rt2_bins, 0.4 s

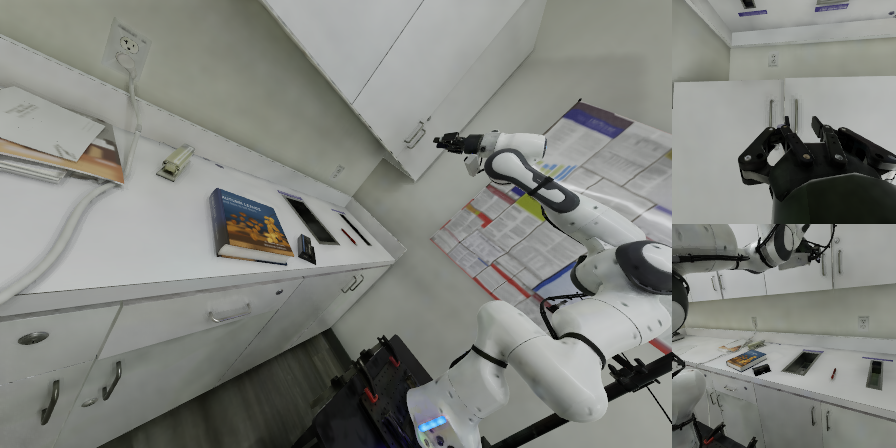R 627 -272 615, 91 -15 -39, 16 99 -1, 46. Camera 241 692 357, 46 -84 -29, -60 -53 60

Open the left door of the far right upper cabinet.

0 133 126 130 128 126 128 125
